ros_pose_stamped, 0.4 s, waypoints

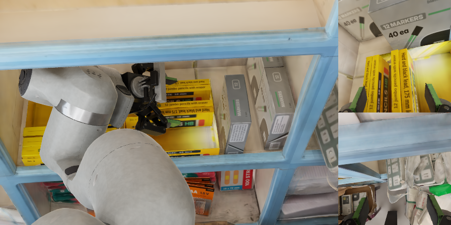R 351 -365 307, 50 0 -87, 1 -100 1, 88. L 492 -28 76, 30 -75 -60, -94 -11 -33, 87. Camera -130 -36 941, 57 2 -82, 4 -100 0
right_pose: {position: {x: 0.3505, y: -0.3651, z: 0.3066}, orientation: {x: 0.966, y: 0.005, z: 0.257, w: 0.003}}
right_gripper: {position: 0.0876}
left_pose: {position: {x: 0.4922, y: -0.0276, z: 0.0756}, orientation: {x: 0.617, y: -0.646, z: 0.417, w: 0.168}}
left_gripper: {position: 0.0872}

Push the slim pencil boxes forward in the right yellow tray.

left_pose: {position: {x: 0.4959, y: -0.0242, z: 0.0501}, orientation: {x: 0.584, y: -0.674, z: 0.453, w: 0.016}}
left_gripper: {position: 0.0876}
